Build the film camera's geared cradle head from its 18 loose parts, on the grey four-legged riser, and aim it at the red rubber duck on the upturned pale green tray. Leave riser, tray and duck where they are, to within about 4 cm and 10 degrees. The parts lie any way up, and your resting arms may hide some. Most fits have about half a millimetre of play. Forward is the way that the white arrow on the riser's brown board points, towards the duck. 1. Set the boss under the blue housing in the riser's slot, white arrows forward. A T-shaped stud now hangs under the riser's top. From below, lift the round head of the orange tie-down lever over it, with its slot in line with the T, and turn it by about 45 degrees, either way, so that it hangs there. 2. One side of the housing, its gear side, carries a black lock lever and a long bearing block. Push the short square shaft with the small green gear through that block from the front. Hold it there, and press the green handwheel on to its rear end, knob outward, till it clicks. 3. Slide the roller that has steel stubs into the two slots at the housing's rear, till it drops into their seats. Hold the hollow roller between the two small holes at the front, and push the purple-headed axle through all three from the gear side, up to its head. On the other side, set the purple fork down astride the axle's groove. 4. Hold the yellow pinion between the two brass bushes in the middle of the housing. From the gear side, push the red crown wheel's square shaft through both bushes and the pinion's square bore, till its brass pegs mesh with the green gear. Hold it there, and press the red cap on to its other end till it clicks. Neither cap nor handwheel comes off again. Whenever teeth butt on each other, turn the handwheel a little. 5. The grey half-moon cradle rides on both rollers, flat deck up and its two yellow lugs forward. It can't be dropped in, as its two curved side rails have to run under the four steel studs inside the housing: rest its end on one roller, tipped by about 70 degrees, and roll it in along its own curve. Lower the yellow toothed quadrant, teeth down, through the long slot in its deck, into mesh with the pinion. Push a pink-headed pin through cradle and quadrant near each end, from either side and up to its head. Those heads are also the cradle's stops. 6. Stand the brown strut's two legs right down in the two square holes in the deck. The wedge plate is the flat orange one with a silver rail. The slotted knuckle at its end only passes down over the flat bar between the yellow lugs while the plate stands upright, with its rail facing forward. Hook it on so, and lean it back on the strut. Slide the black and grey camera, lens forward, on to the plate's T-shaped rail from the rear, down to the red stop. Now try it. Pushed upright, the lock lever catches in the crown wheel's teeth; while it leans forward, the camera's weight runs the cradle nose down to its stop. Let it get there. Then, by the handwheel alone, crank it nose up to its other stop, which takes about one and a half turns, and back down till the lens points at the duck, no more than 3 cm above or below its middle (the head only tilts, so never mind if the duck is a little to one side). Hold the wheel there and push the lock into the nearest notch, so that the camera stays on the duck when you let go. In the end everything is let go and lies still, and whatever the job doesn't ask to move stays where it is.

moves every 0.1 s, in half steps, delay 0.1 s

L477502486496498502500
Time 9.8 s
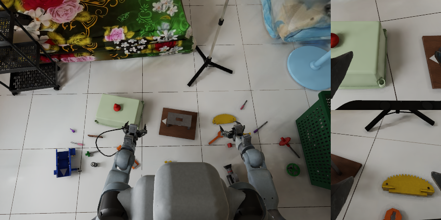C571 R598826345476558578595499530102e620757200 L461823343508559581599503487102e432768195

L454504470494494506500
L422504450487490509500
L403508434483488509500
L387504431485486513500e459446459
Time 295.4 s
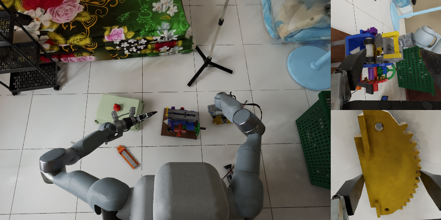C571 R606873365525596490489513598074e599730314 L488813353587525543534407485067e389734267

R471380486509522519490 L567508417558520501500
R448382470510534531490 L565510417560520501500
R435394457513546539490 L567508419560522501500
R425402456517552543490 L564510421562522503500e533554491
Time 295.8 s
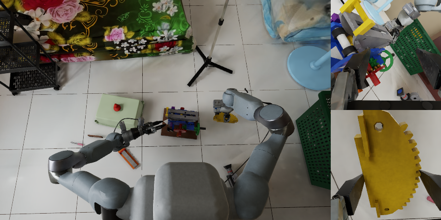C571 R601851361509599493508506599074e619710309 L502814337593507536529425440061e393742266

R422418448517552545490 L562508423562520503500e533554485
R422426450519552546490 L562506427562518499500
R424436446517554545490 L555504438552516500500
R424444442517554545490 L546506447542514501500
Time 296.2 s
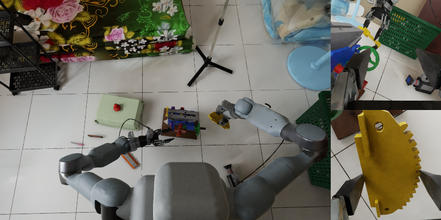C571 R588835352477597510546502589074e642704286 L515815320598495521518461409061e400751265

R424452442517552545490 L529504466528510500500e518534471
R426456440515552545490 L520504479516506499500e515534461
R430460440515552543490 L504500498506498498500
R430464440515552543490
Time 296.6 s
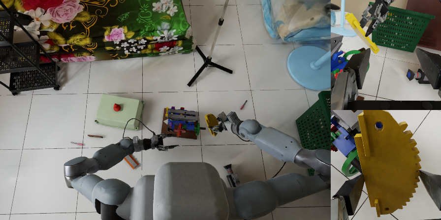C571 R574825342457583536576512564074e652705264 L520816313599492513511479403061e403757262

R429468436515554545490
R431474432513554545490 Le506518470
R431482428511552543490 Le509522463
R431486432511550541490 L502496504
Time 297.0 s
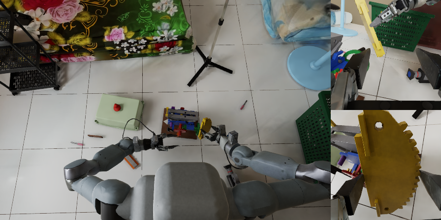C571 R561817333455561565589532532074e653709256 L520816313599492513511480403061e404758259

R440494441509538535490e479586518 L502498502
R454500450506530529490e478586500 L504498498
R470500468504526522490 L504500498e510516475
R470500474505520518490 Le512520469
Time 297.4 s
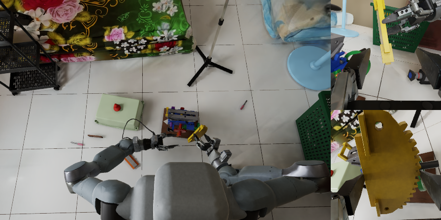C571 R551815324463545581585551510074e649725258 L520816313599492514512480403061e404760256

R483502481505522514490 L502498504
R485506481505522514490
R489510485503518512490e471562405
R493516485501514510490 Le510514479
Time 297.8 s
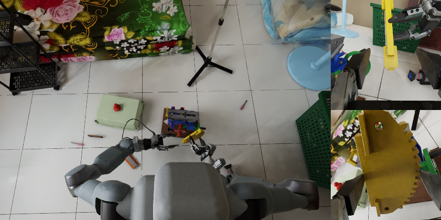C571 R545814320470538587580560501074e645740242 L520816314599491514512479403061e406762253

R498508494502508504490 Le510512479
Re494508479 L498498504
Re499502488
hold
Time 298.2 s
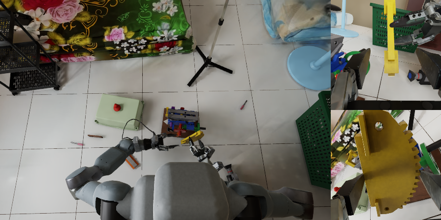C571 R545816318473537589578562497074e642745234 L521816313599491514512479403061e407764250

hold
hold
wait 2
L510500501500500500469
L518498503500500500469
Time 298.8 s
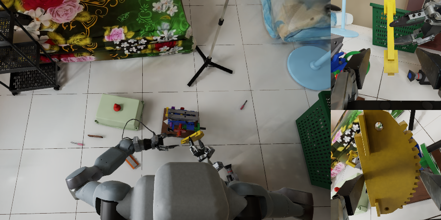C571 R545816318473537589578563498074e642745233 L521816314599492514512479403051e408764250

L536494505500500500479
L544492505500502498494e529524492
L540490505e531526488
L529494510
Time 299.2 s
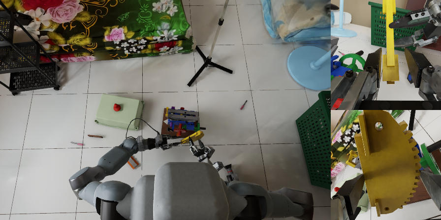C571 R545816319473537589578563498074e642745233 L527815314599491513511479403031e410766250

L522498506
L522496504
L518496501
L518496501e517512489
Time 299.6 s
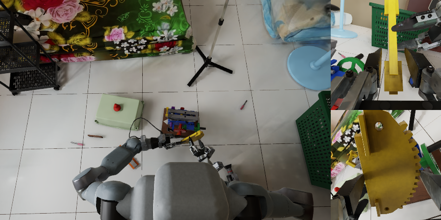C571 R545816319473537589578563498074e642745233 L531815315599491514511479403031e413769249

L518496503e517514487
L514494505
L512496503
L512496501
